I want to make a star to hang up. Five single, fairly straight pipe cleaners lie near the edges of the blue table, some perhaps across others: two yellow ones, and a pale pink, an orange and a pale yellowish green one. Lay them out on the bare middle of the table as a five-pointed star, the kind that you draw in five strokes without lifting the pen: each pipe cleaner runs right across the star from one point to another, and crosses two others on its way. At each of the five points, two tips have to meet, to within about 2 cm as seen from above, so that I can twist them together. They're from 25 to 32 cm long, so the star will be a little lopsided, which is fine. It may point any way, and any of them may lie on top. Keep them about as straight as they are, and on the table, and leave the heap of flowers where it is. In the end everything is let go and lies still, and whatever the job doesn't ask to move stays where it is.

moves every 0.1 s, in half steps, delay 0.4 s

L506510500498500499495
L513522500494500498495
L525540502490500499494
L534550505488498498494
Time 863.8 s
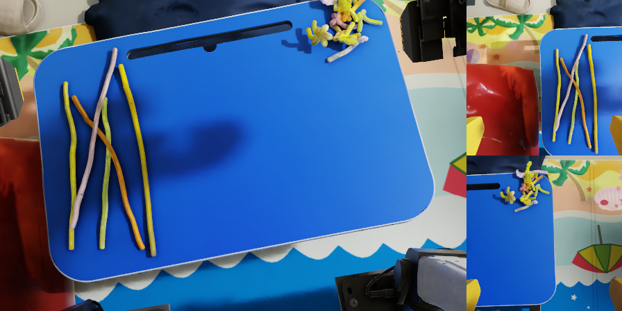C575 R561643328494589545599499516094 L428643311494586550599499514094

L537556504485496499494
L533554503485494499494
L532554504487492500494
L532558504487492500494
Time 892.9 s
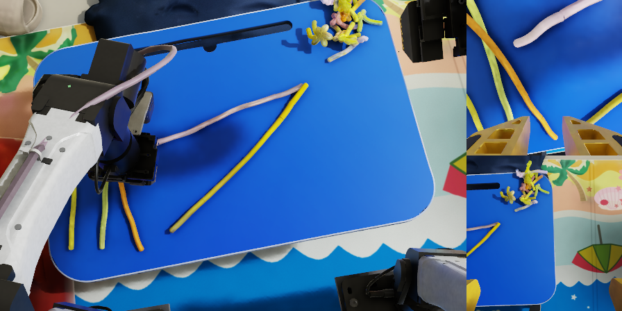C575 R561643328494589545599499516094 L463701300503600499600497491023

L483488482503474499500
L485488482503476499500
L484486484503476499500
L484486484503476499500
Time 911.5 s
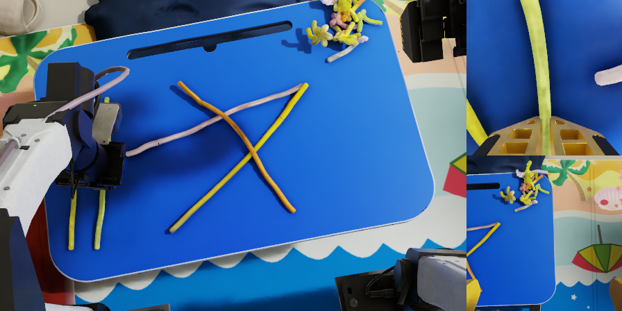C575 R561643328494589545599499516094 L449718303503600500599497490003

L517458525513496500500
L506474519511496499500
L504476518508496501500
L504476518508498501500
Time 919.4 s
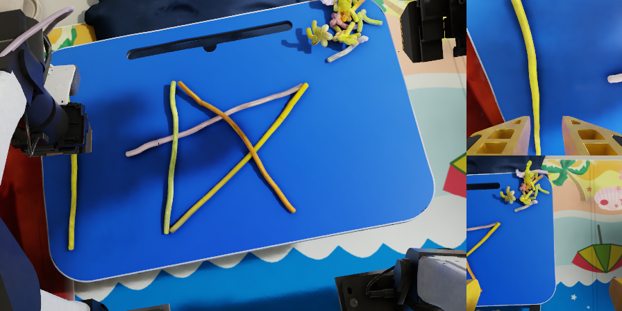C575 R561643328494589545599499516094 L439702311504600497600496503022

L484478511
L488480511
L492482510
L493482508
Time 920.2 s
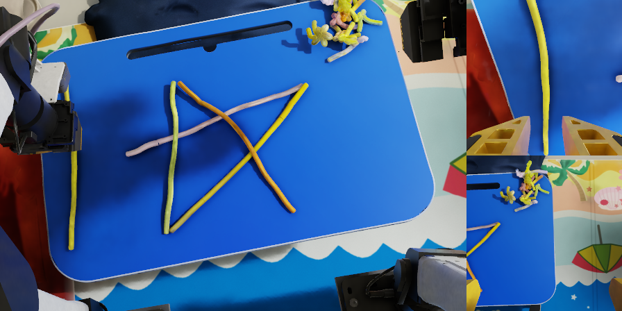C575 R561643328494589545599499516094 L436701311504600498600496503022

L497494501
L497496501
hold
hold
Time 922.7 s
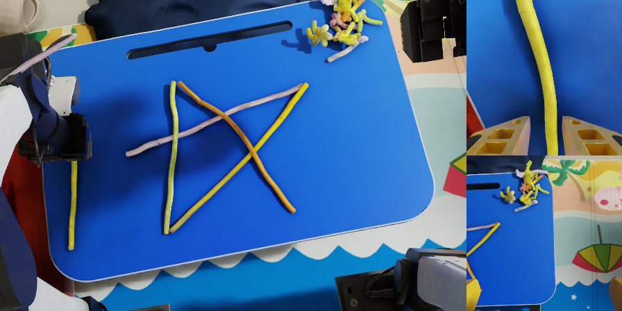C575 R561643328494589545599499516094 L435717314503600503600497502022

L505518485494498498494
L505518485494498498494
L505518485492498497495
L505518485492498497495
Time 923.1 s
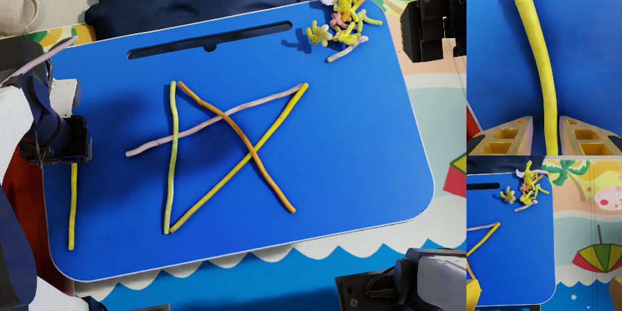C575 R561643328494589545599499516094 L435718313503600502600497503018

L507518485492498497495
L507518485492500497495
L505514485494500498500
L504496495496500499500
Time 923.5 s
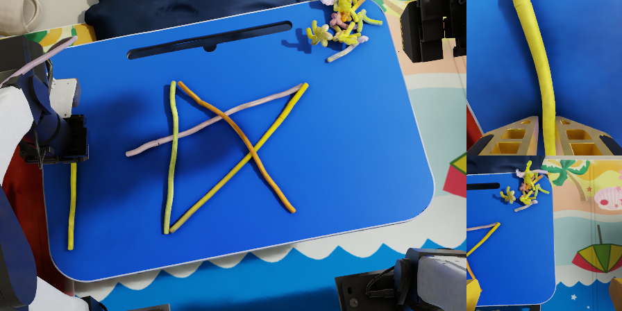C575 R561643328494589545599499516094 L435718314503600503600497503009

L501480503498500499500
L501460504
L499442510504498501507
L514426509506500502500
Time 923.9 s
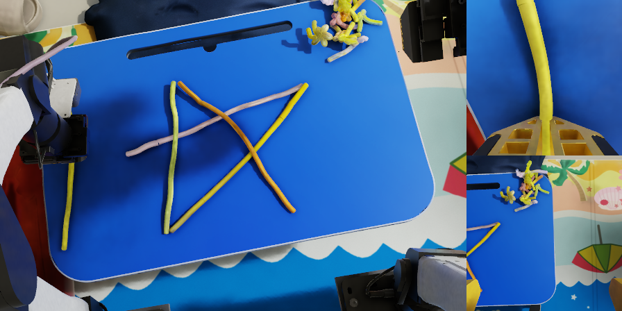C575 R561643328494589545599499516094 L435718314503600503600497504003

L529412501506500502500
L524426510512500502500
L511448523516498503500
L502466520512498502500
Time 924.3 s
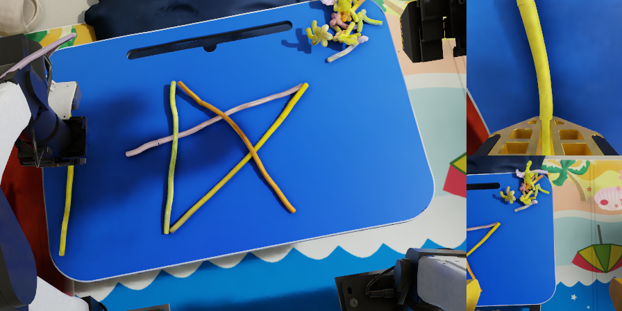C575 R561643328494589545599499516094 L436716310504600496600496504003

L503472518510498501500
L503472518510500501500
L503472518510500501500
L501474515510500501500
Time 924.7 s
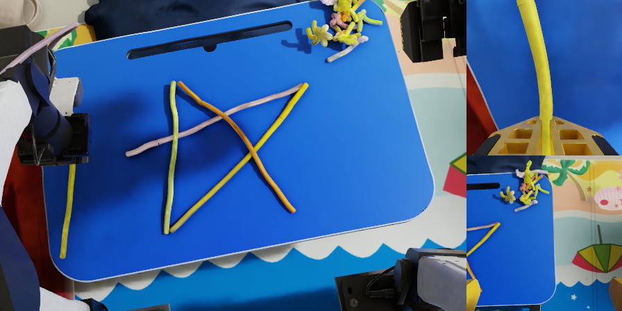C575 R561643328494589545599499516094 L439709309504600495600496504003

L501482509506500500500
L501492504
hold
hold
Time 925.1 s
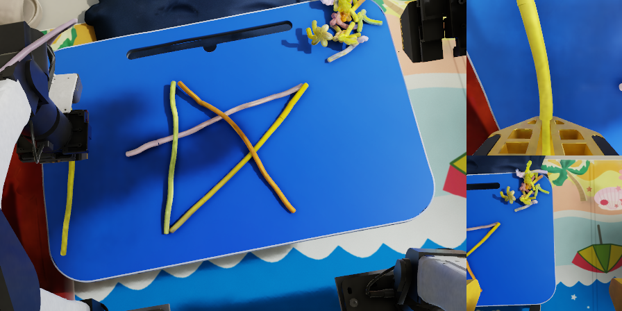C575 R561643328494589545599499516094 L439707310504600498600497505003

hold
hold
L511502497500492500500
L523502495500484500500
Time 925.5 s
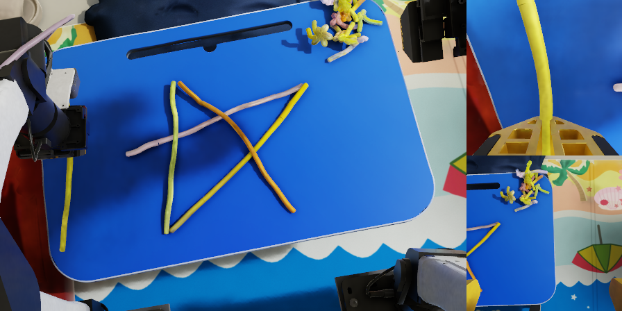C575 R561643328494589545599499516094 L439705311503600500600497505003

L541502490500468500500
L551502485500456500500
L558506477498446499500
L560512472494438498500
L559516469492436499500
L559516469492434499500
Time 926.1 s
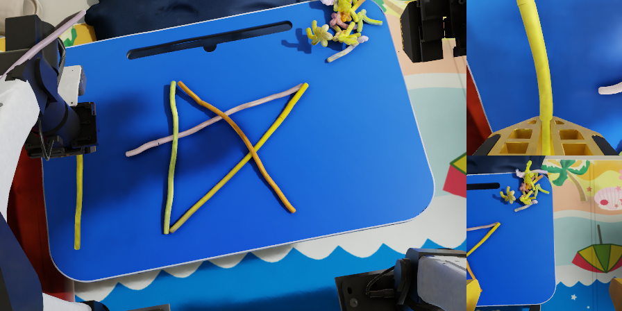C575 R561643328494589545599499516094 L444704312503600502599497512003

L558516466494432500500
L558516466494432500500
L560520465494432500500
L563524464494432500500
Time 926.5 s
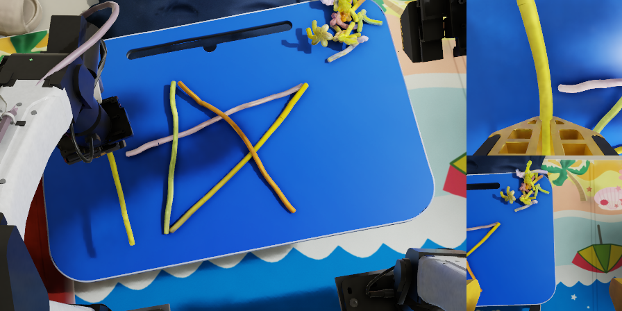C575 R561643328494589545599499516094 L455704311503600503593496536003

L563528462494432500500
L564528465496432501500
L564528466496432501500
L555530468493436502500
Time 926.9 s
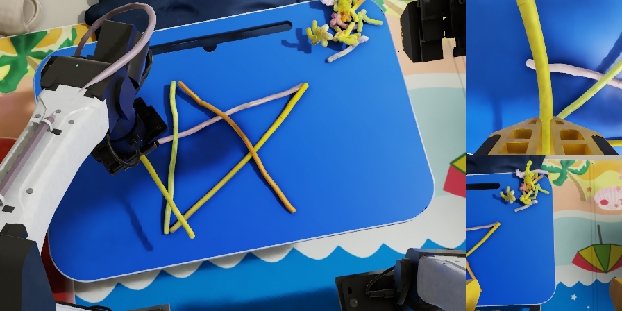C575 R561643328494589545599499516094 L466704309502600503579496561003

L539532473493446502500
L525542481492456504500
L517548487492466504500
L509552484490474505500
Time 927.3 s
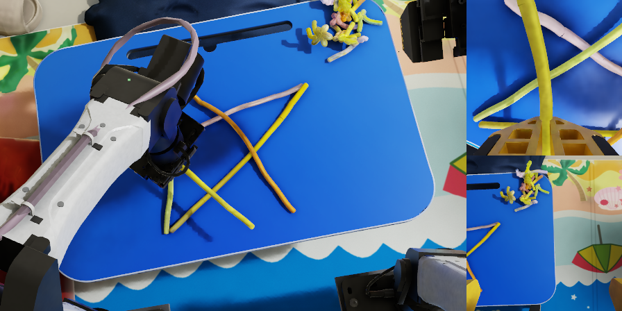C575 R561643328494589545599499516094 L479705305502600505559495581003

L504550482490480505500
L498544480489486507500
L493542483489492507500
L490544486490494505500
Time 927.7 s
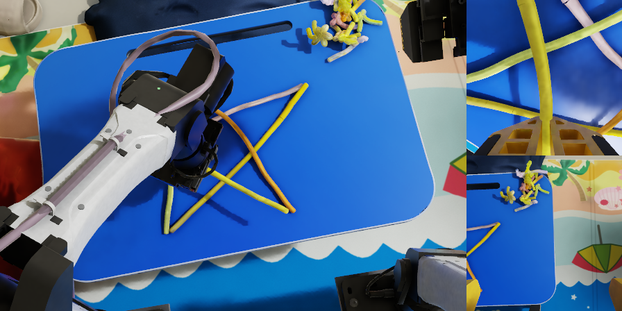C575 R561643328494589545599499516094 L486707304503600506542493591003

L489546488492496506500
L486550485489498507500
L485548482489498507500
L485542482489498507500
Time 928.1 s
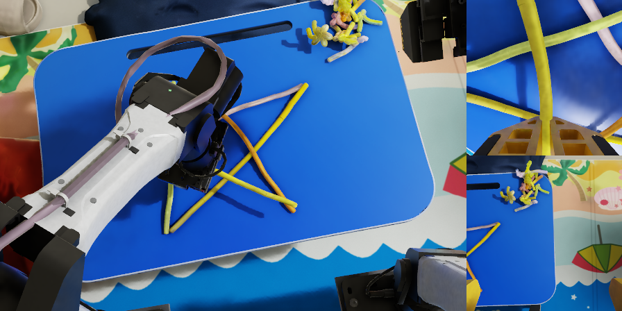C575 R561643328494589545599499516094 L487709304502600506536494593003

L485536482490498505500
L485532482492498506500
L485532482490498505500
L485532482490500505500
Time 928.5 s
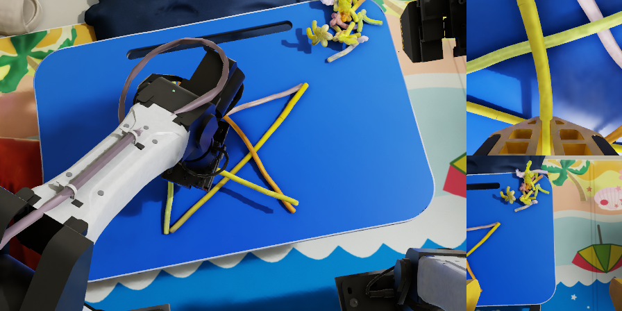C575 R561643328494589545599499516094 L488711305502600506535494593003

L485532482492500506500
L488526485492500506500
L492514491
L497506497
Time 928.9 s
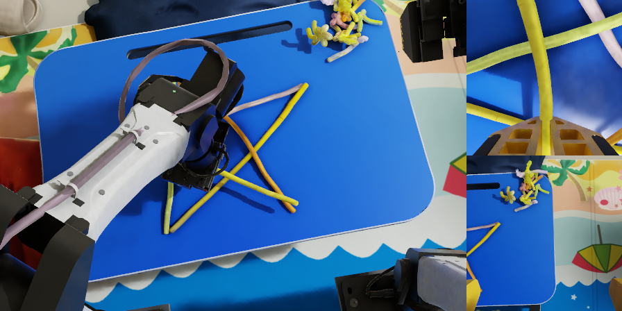C575 R561643328494589545599499516094 L488712305502600505535494593003

hold
hold
L498500499500500500521
L498500499500500500521
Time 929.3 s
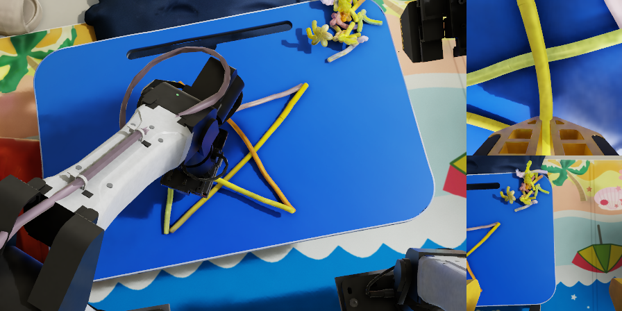C575 R561643328494589545599499516094 L486715303500600502535498594003

L498500499500500500511
hold
hold
hold
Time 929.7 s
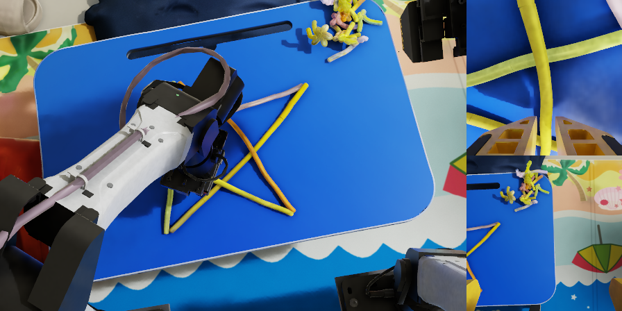C575 R561643328494589545599499516094 L486716303500600501535499594018

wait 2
L505486510503500499500
L509474518505500497500
L509450518508500496500
L511424518508500496500
L494420523511506499540
L478422528515514499540
L442420527518528508540
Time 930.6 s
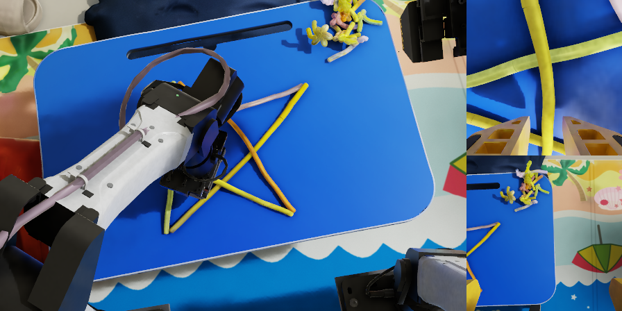C575 R561643328494589545599499516094 L486715302499600500535500594023

L415410527520540515532
L401400530523548518519
L396396533527554521500
L393398530526556523500
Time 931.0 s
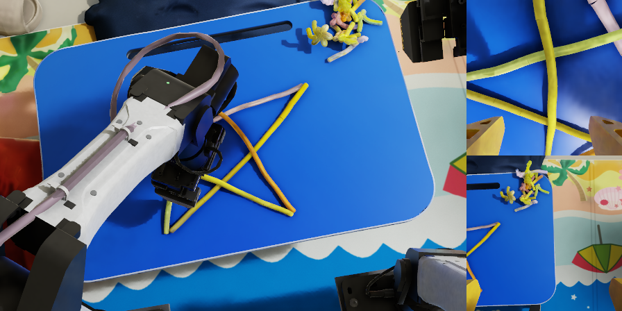C575 R561643328494589545599499516094 L483707302498600499538502593069

L392398527526558523500
L389398524527558526500
L389398522527560526500
L408410518522554524500
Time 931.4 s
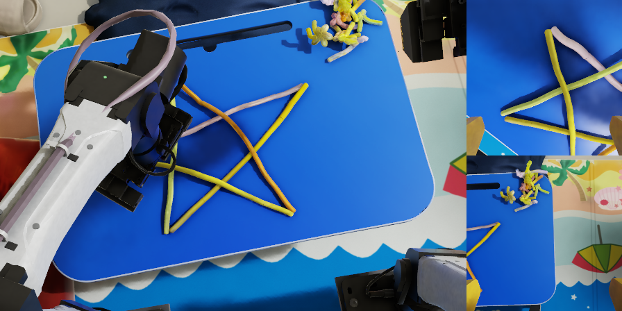C575 R561643328494589545599499516094 L467696303491599506554500584093

L426422513518548521500
L457444509511534516500
L478458508509522511500
L492466510508514507500
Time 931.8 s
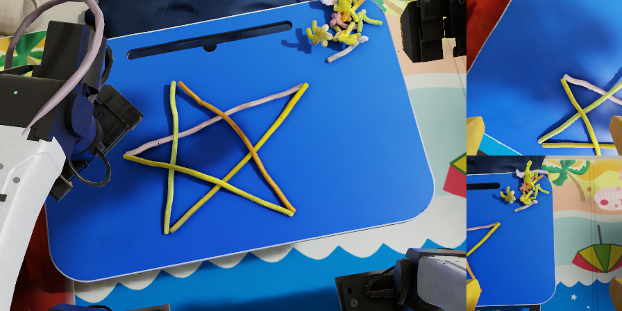C575 R561643328494589545599499516094 L449683307486597520572496570093

L492468510509508505500
L492468510511504506500
L493468508511502504500
L494474506509500503500
